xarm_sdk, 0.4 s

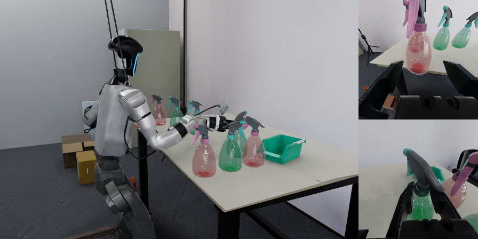R 423 -234 135, 93 -34 -13, -35 -94 -2, 30. L 132 400 76, 99 6 -11, 6 -100 4, 81. Camera -276 -1116 409, 42 88 -22, 90 -43 0
right.set_servo_cartesian([423.4, -233.8, 135.2, -169.6, -82.1, -30.5])
right.set_gripper_position(311)
left.set_servo_cartesian([132.1, 400.0, 75.7, 159.9, -83.2, 23.7])
left.set_gripper_position(844)

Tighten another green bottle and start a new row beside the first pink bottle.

right.set_servo_cartesian([423.6, -233.7, 135.2, -170.3, -82.2, -29.8])
right.set_gripper_position(0)
left.set_servo_cartesian([126.8, 411.6, 79.1, 170.7, -83.6, 14.9])
left.set_gripper_position(850)
